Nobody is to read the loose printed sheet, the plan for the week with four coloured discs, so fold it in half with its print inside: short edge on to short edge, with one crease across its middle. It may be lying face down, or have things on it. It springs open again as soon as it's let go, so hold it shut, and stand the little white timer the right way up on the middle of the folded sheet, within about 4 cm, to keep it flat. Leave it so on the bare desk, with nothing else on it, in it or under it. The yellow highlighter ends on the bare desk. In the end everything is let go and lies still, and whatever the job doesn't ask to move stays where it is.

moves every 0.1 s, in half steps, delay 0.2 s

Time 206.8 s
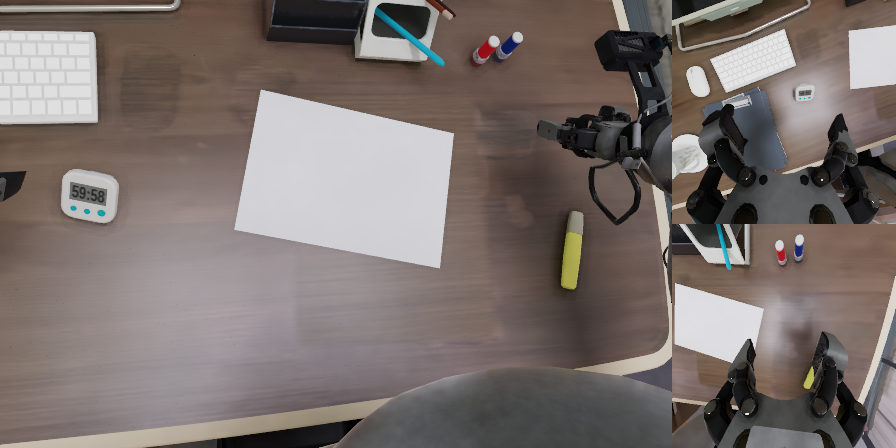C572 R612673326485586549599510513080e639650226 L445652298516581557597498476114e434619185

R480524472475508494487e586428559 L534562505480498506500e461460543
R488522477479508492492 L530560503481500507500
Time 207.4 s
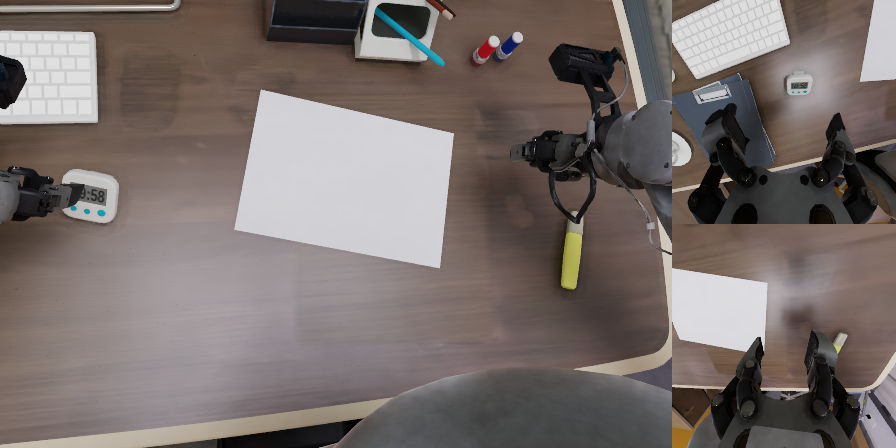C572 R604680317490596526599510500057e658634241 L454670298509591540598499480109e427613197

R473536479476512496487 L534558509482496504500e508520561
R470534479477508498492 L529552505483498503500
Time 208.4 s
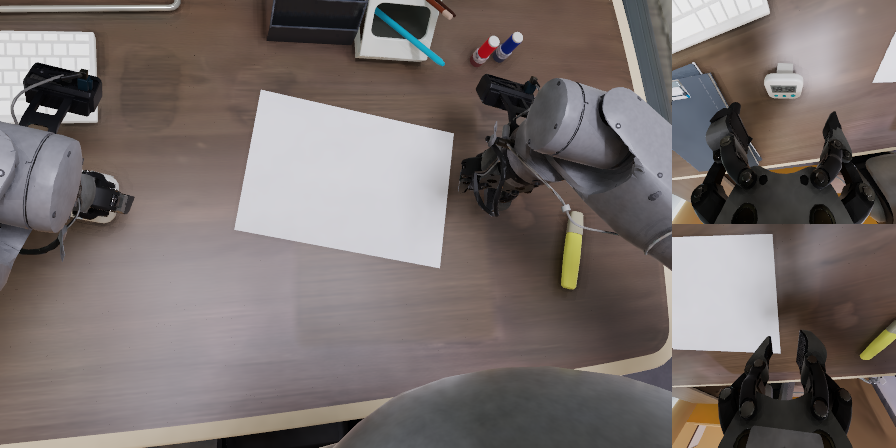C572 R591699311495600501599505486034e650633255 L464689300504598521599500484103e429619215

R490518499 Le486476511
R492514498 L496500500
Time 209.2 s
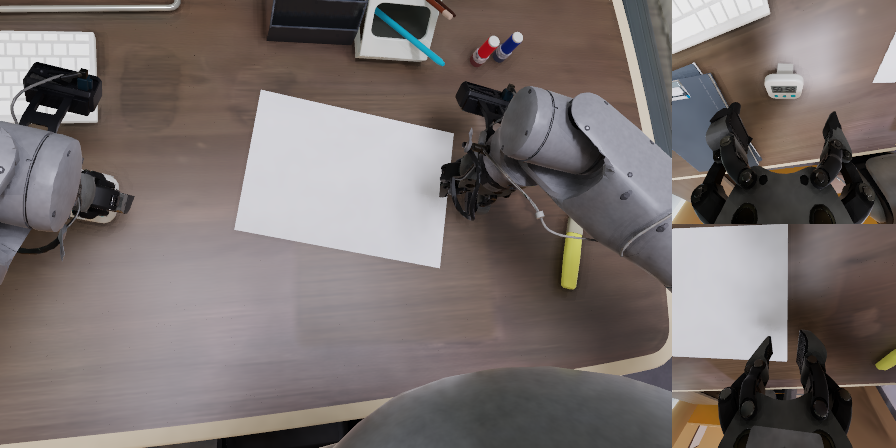C572 R587705311495600501599505485034e647636256 L464689300504598521599499484103e427616216

hold
hold
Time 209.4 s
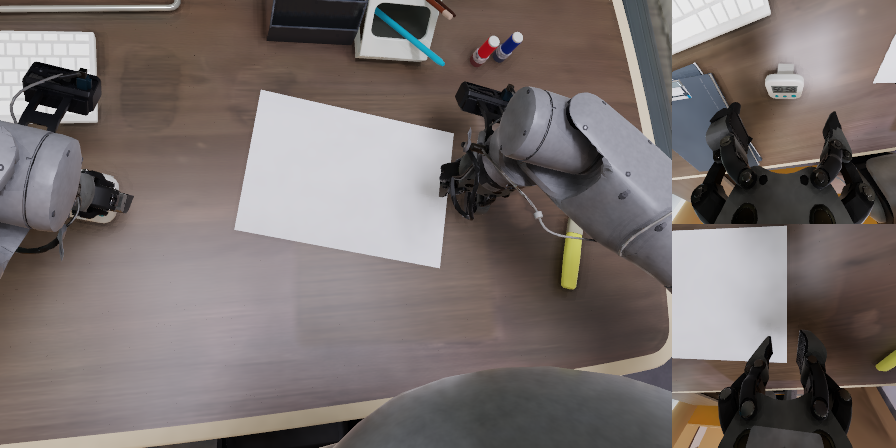C572 R587705311495600501599505485034e646636256 L464689300504598521599500484103e426614217

hold
R499504503
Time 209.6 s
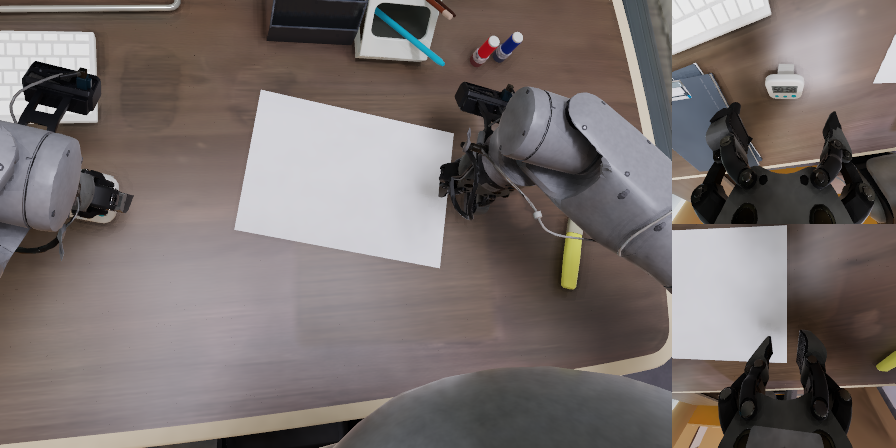C572 R587705311495600501599505485034e646636256 L464689300504598521599500484103e426614217

R496508505500498500500
R497508507
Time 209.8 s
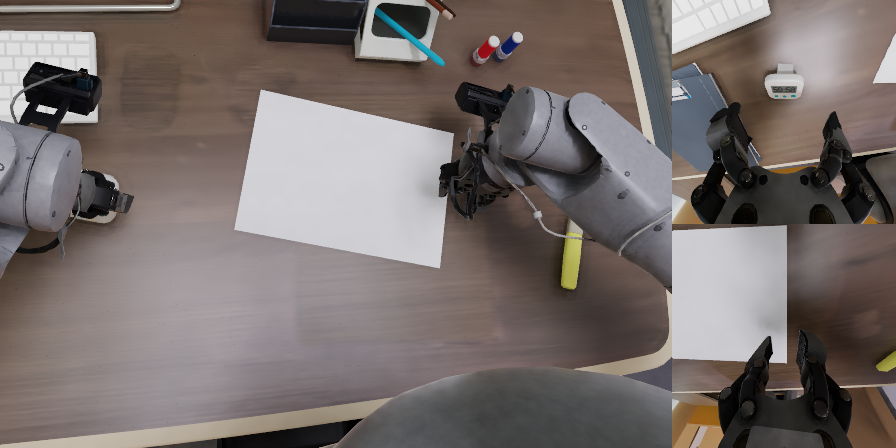C572 R587706311495600501599505485034e646636256 L464689300504598521599500484103e426614217

R497506507500498500500
R498508504e504492510
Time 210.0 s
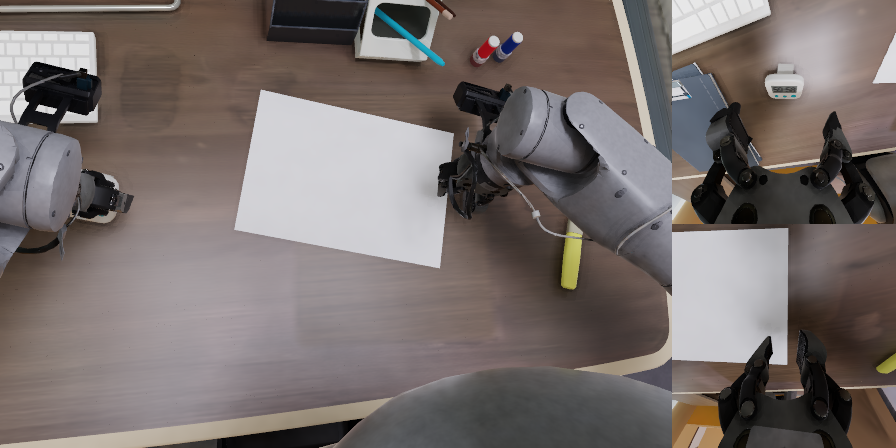C572 R587706311495600501599505486034e646636256 L464689300504598521599500484103e426614217

R498510501e505490508 Le494486509
R506510501 Le494484509
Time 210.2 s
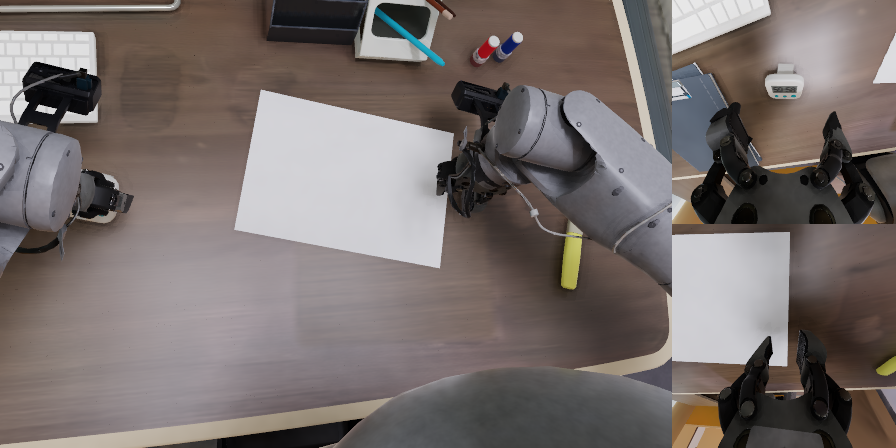C572 R586707312495600501599505486034e645636257 L464689300504598521599500484103e426614217

R504510502
R500510500
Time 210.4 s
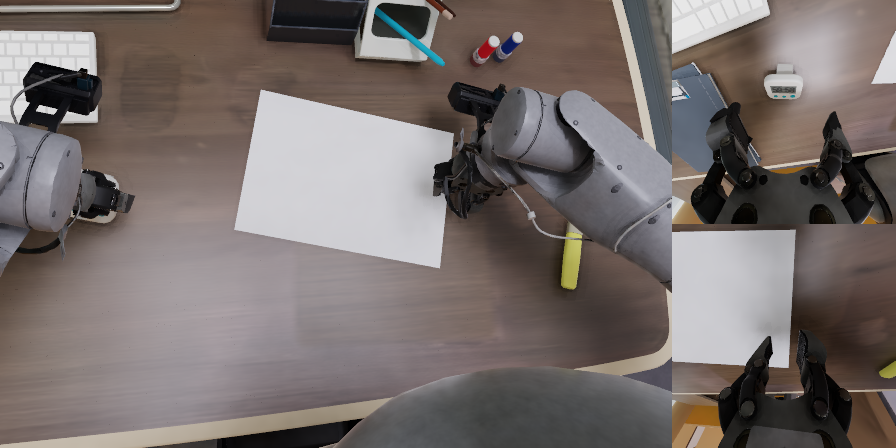C572 R586708312495600501599505487034e645635258 L464689300504598521599500484103e426613218

R499510498
R499510498
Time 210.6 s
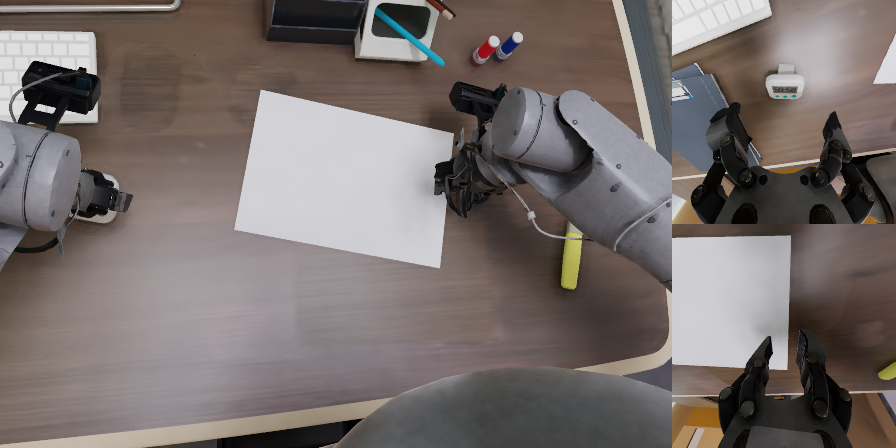C572 R587709312495600501599505487034e645635258 L464688300503598521599500484103e425612218

R499512498
R499510498
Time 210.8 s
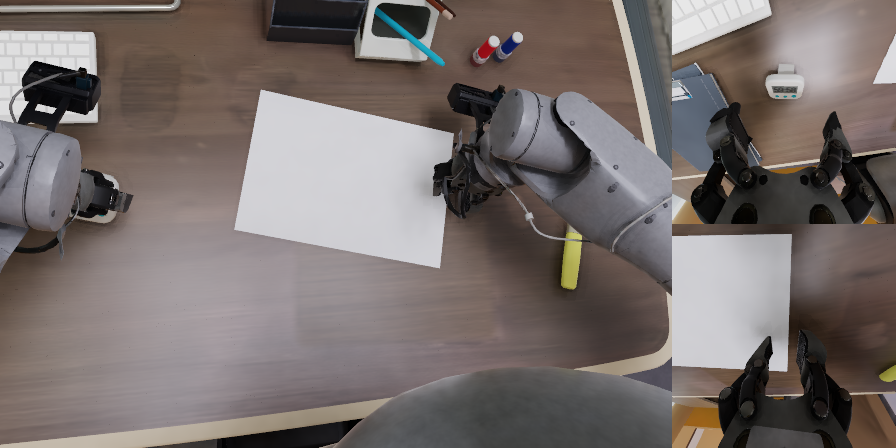C572 R587710312495600501599505487034e645636257 L464689300504598521599500484103e425612218

R499510498e504496502
R500500500
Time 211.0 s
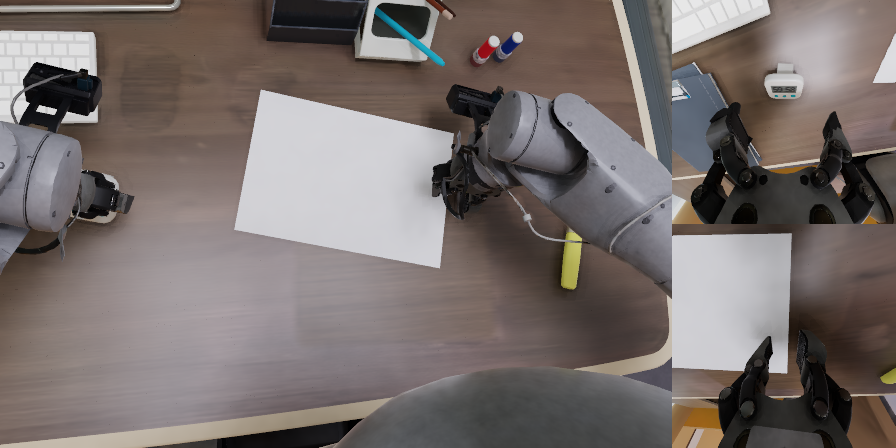C572 R587711312495600501599505487034e645636257 L464689300504598521599500484103e425612218

R500500500500500500500
hold
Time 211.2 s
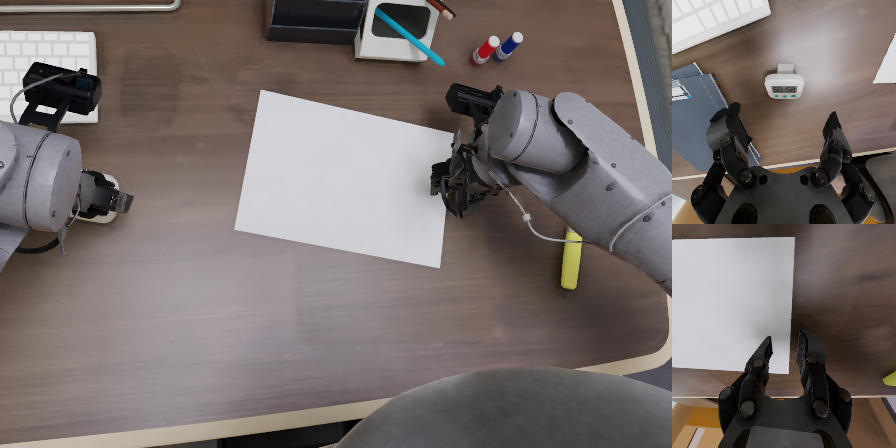C572 R586711313494600501599506486035e645636258 L464689300504598521599500484103e425612218

hold
R500500500500500500466 L500518504
R500498500500500500466 L501536509500502500500
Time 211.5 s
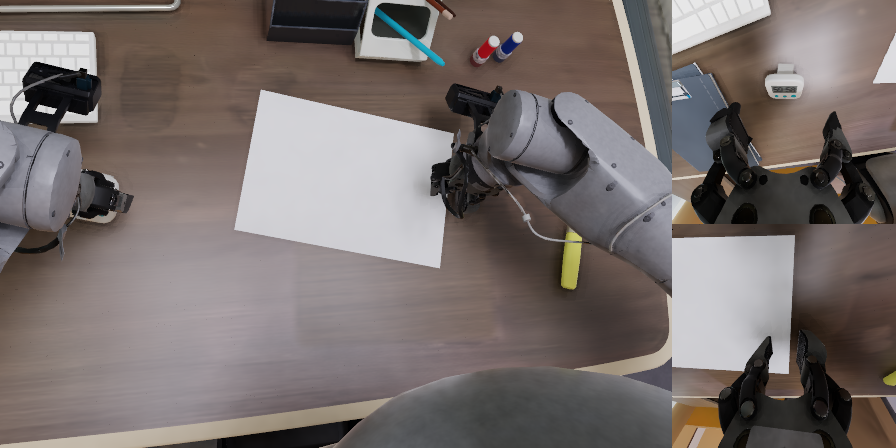C572 R586711313494600501599506486034e645636258 L464689300504598521599500484103e425612218

R500498500500500500478 L504552510
R500498500500500500493 L504550510
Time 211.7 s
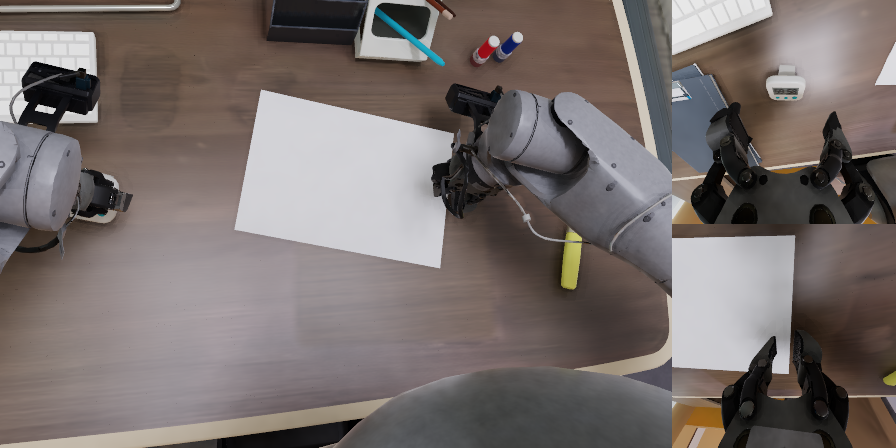C572 R586711313494600501599506486015e645636258 L464691301503598521599500484103e426613218

R500498500500500500493 L504544507
R500500500500500500493 L505524504
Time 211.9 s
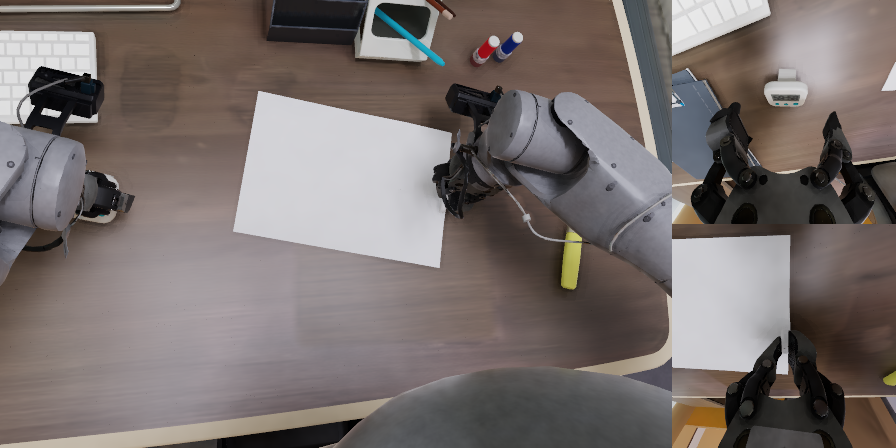C572 R586711313494600501599506486008e645636258 L464696302503598521599500483103e427615219

L504520502
L503520505
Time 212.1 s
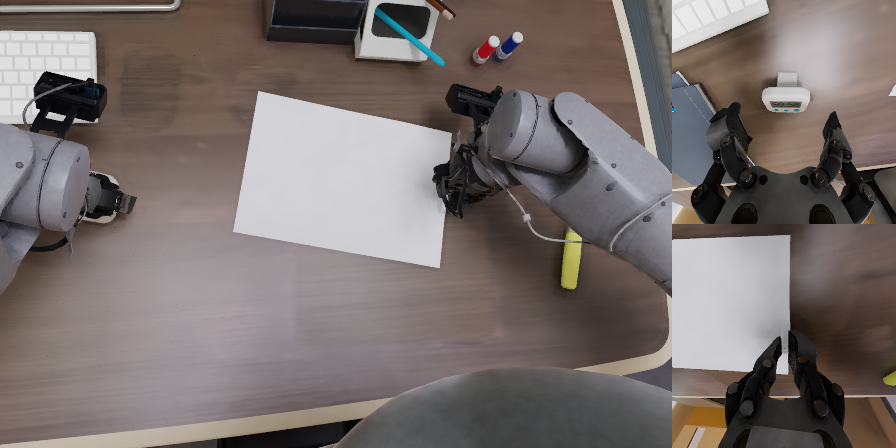C572 R586711313494600501599506486008e645636258 L464699302504598521599500484103e429617220

Re504492507 L503522505
Re505490508 L503518505
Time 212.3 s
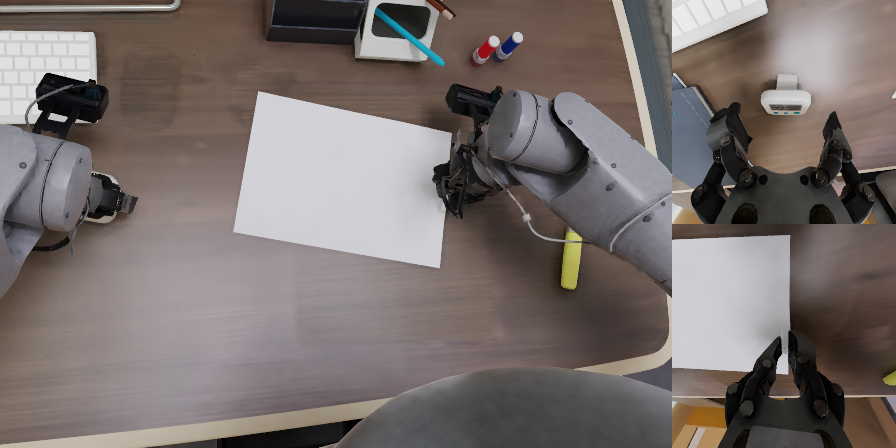C572 R586711313494600501599506486008e645636258 L464701303504598521599500484103e429618220

L502516503
L503510501
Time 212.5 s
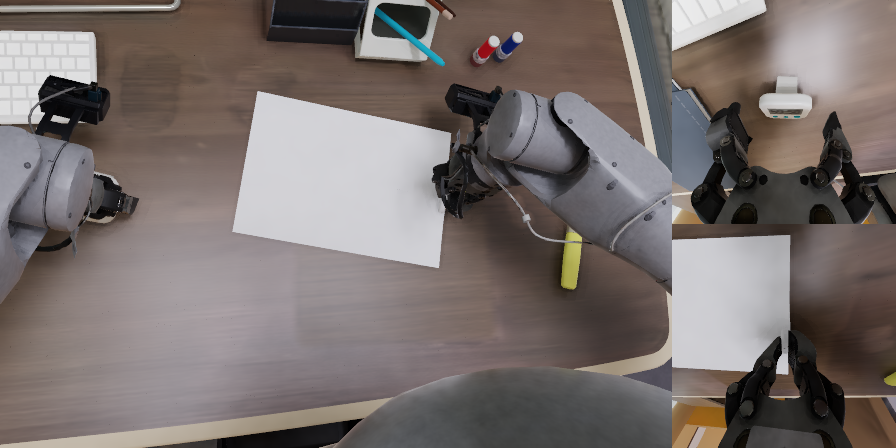C572 R586711313494600501599506486008e645635258 L464703303504598521599500484103e430619221

L503508501
L504510502
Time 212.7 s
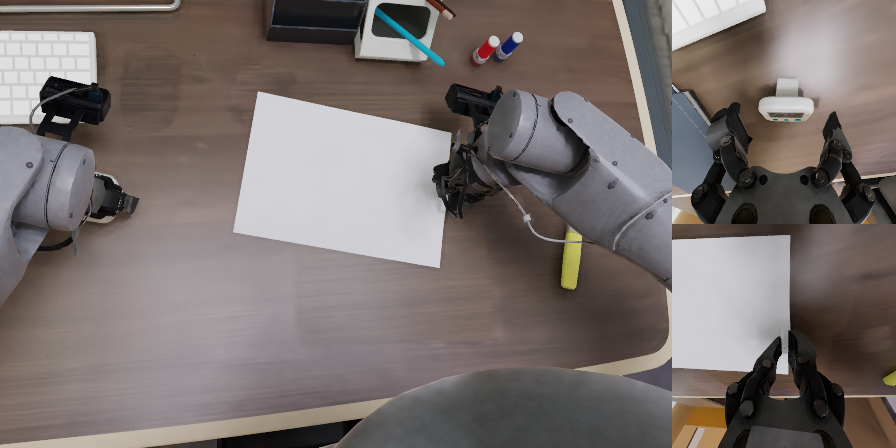C572 R586711313494600501599506486008e645635258 L464704303504598521599500484103e430620221

L504512502
L504510502
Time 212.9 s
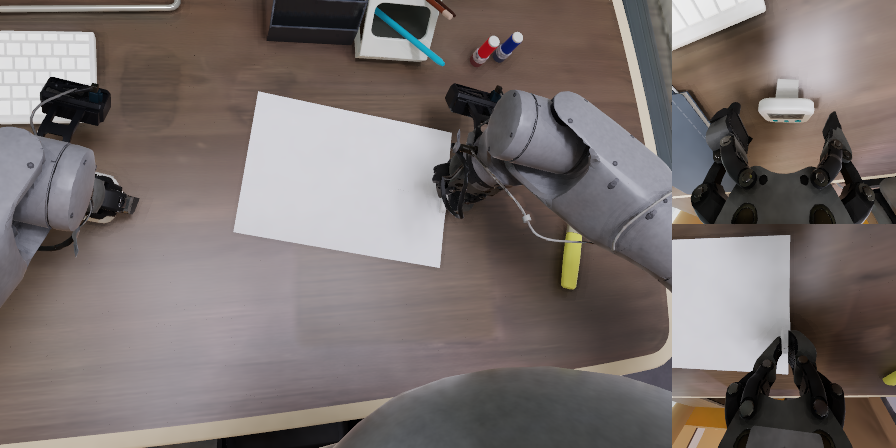C572 R586711313494600501599506486008e645635258 L464705303504598521599500484103e431620221

L503508501
L503504501500502500488
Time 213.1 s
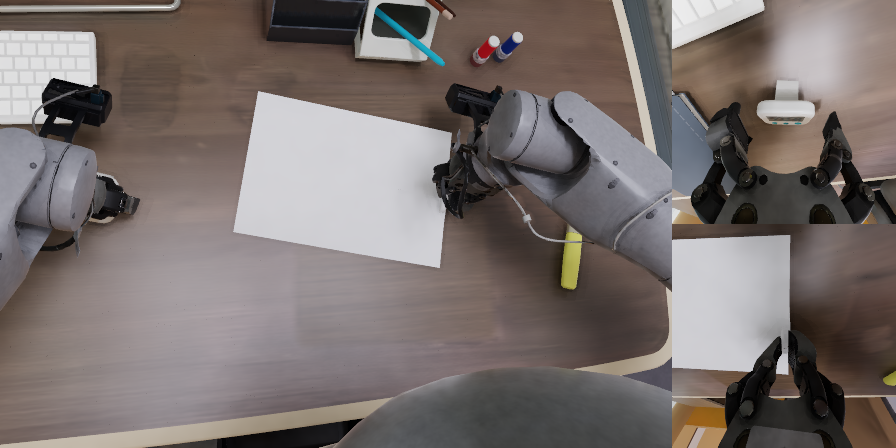C572 R586711313494600501599506486008e645635258 L464706304504598521599500484103e431621222

L503502501500502500488
L503500501500502500491
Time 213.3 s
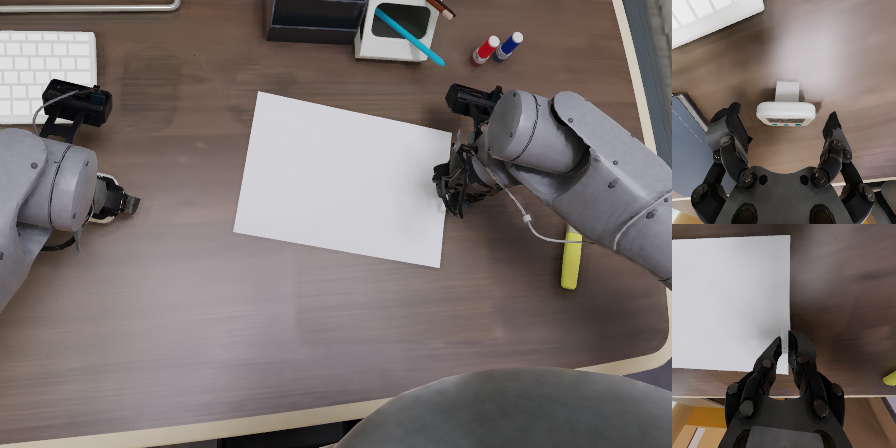C572 R586711313494600501599506486008e645635259 L464707304504598521599500483101e431621222

hold
hold
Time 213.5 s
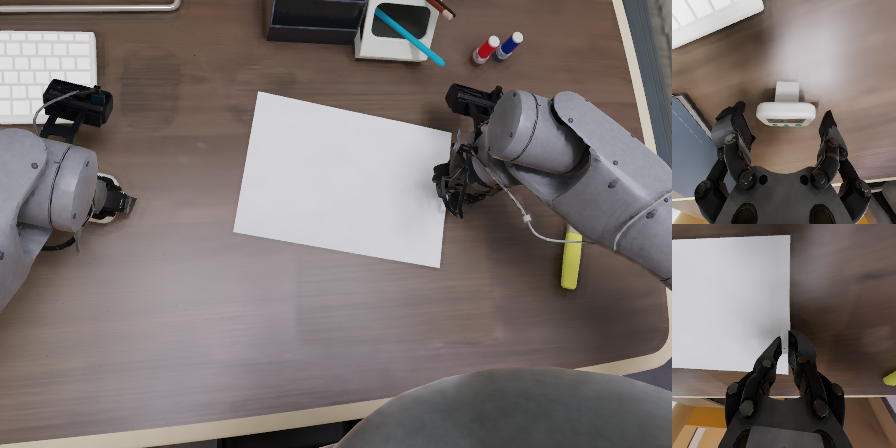C572 R586711313494600501599506486008e645635259 L464707304504598521599500483092e431621222

hold
hold
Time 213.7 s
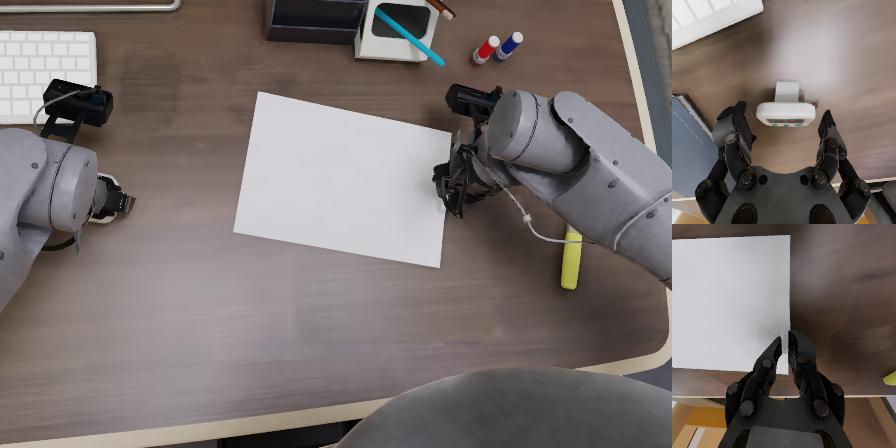C572 R586711313494600501599506486008e645634259 L464707304504598521599500483090e431621222

L500500500500500500470
L500500500500500500470
L500500500500500500479
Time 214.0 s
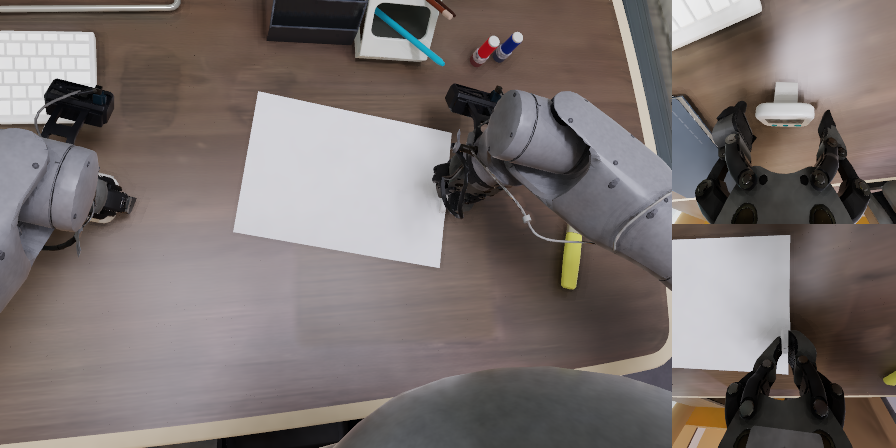C572 R586711313494600501599506486008e645634259 L465707304504598521598500483086e431621222

L500502500500500500488
L500502500500500500488
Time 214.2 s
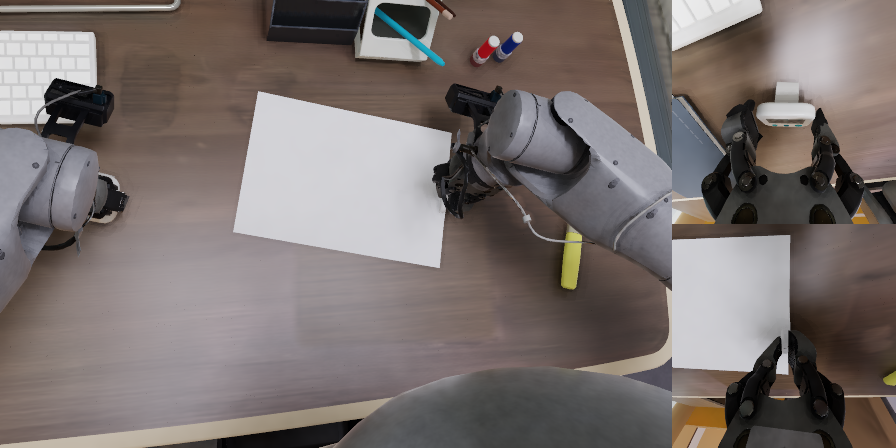C572 R586711313494600501599506486008e645634259 L465707304504598521598500483072e431621222

L500502500500500500489
L499500498
L499500498
hold
L500500500
L500500500
L499500498
R487472499500496504493 L500500500
R475444497501492509493 L500500500
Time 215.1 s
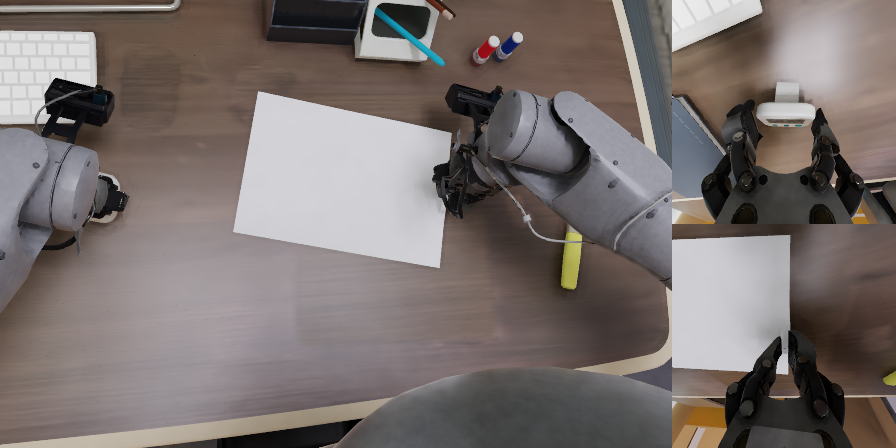C572 R586711313494600501599506486008e646634259 L465707304504598521598500483072e431621222

R479454501501492506493
R482454502501492506493
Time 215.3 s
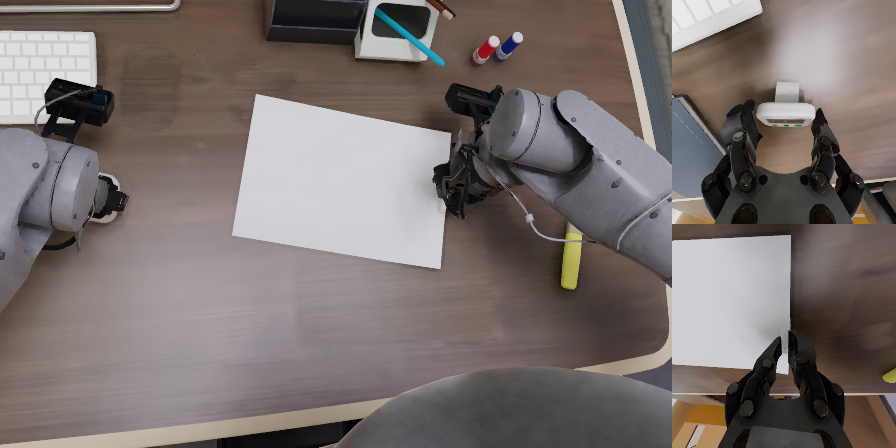C572 R584708312493600500599507488008e646634259 L465707304504598521598500483072e431621222

R476444499501492509493
R469434500502490511493
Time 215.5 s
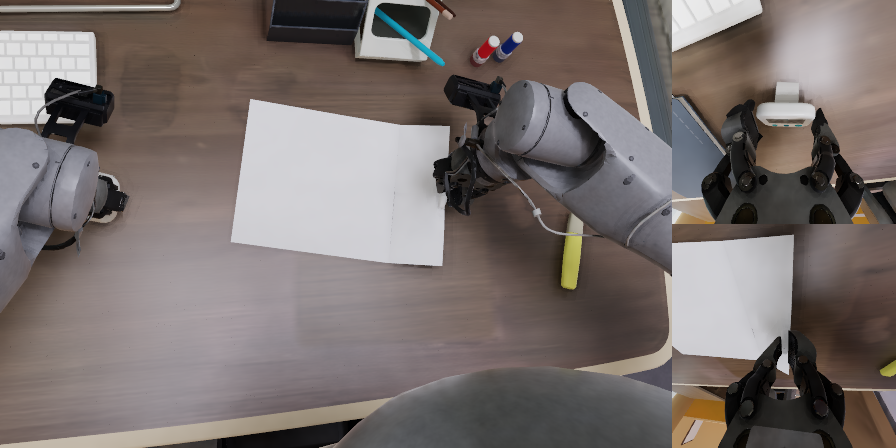C572 R582703312490600501599510491008e647632260 L465707304504598521598500483072e431621222

R469432500502490511493e514468522
R469430500502490511493e514462527
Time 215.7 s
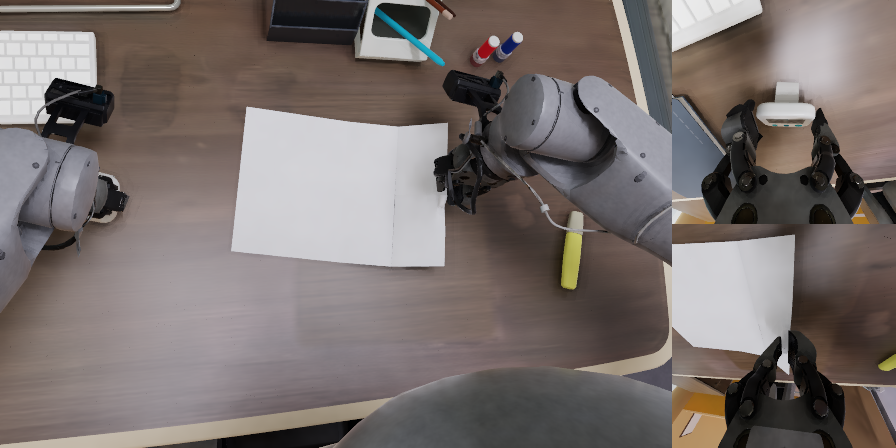C572 R580698311487599500599513494008e648630261 L465707304504598521598500483072e431621222

R473432503504490510493
R475432501502490511493
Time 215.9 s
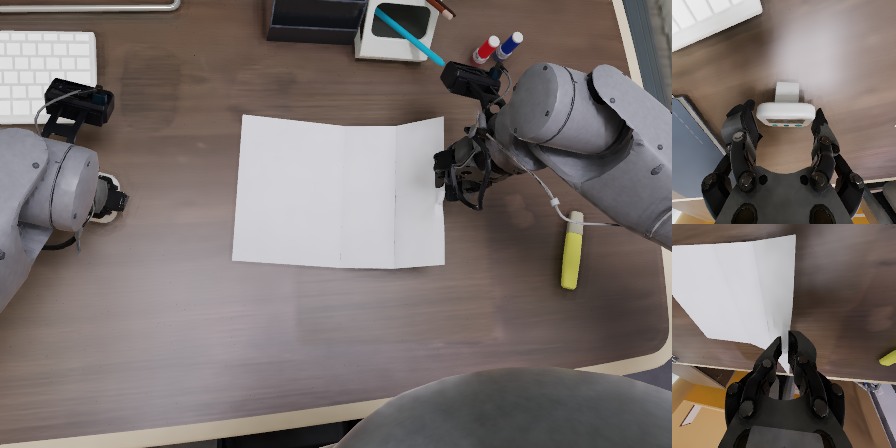C572 R576691311483599499598517497008e649628263 L465707304504598521598500483072e431621222

R474430500500490512493
R476430503502492511493e511464521
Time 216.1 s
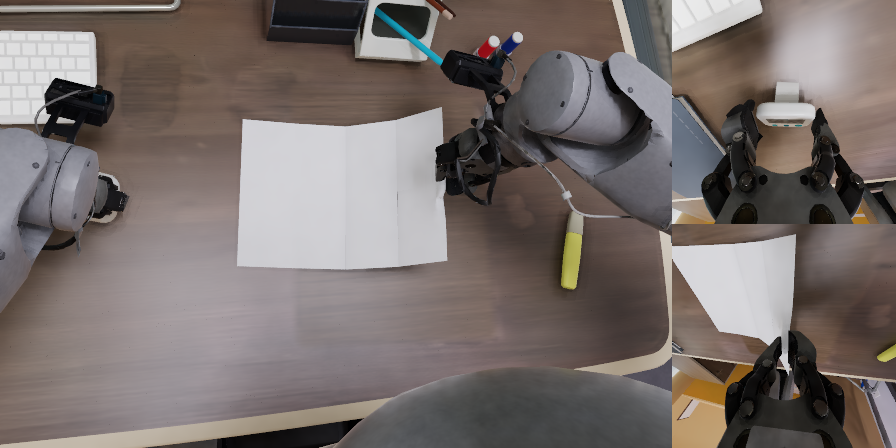C572 R574684311480598499598520500008e650625265 L465707304504598521598500483072e431621222

R487428501501494513493e520458513
R500426504502496515493
